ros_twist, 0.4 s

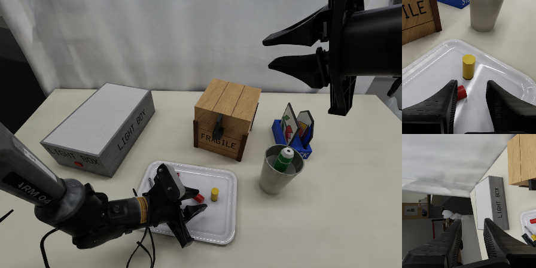R 271 -120 383, 68 63 -38, -15 -39 -91, 25. L 219 -15 49, 42 -75 -52, -87 -49 0, 33. Camera 20 -22 492, 68 0 -73, 2 -100 1

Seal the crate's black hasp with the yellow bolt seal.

right_twist: {linear: {x: 0.000, y: 0.000, z: 0.000}, angular: {x: 0.00, y: 0.00, z: 0.00}}
right_gripper: {position: 0.026}
left_twist: {linear: {x: 0.002, y: -0.004, z: -0.004}, angular: {x: 0.00, y: 0.00, z: 0.00}}
left_gripper: {position: 0.034}
